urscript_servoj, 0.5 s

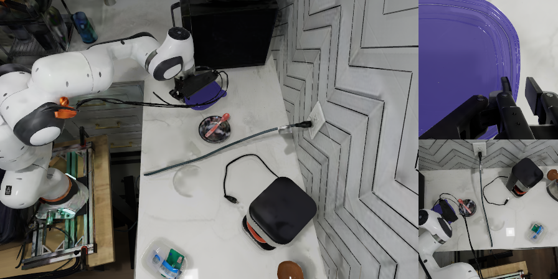R joints -11 15 38 -106 -9 119 -89, 558 246 75, -3 -1 -100, -88 -48 3, 22. Camera 528 -435 1006, 8 45 -89, 98 -21 -1
servoj([-0.1902, 0.2647, 0.6545, -1.8550, -0.1598, 2.0703, -1.5514])
rq_move(192)

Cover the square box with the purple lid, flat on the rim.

servoj([-0.2068, 0.2077, 0.6699, -1.8480, -0.1310, 2.0438, -1.5752])
rq_move(171)
